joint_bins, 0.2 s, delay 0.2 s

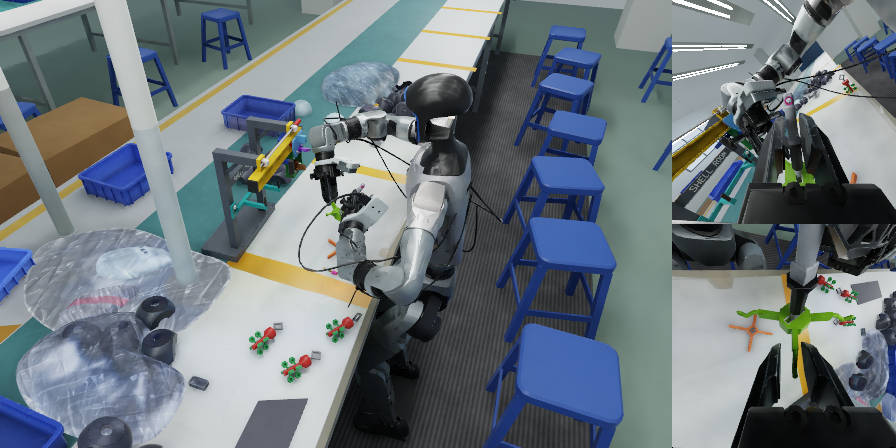R joints -85 -37 66 22 24 -35 79, 253 22 171, -30 52 -80, 30 85 44, 20. L joints -11 74 -33 -21 -18 -52 -16, 180 37 219, 15 -97 17, -69 -23 -69, 12. Camera -34 966 893, 22 -75 -63, -96 -28 0

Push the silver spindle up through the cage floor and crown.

128 128 128 127 128 129 128 65 128 128 128 128 128 128 128 0
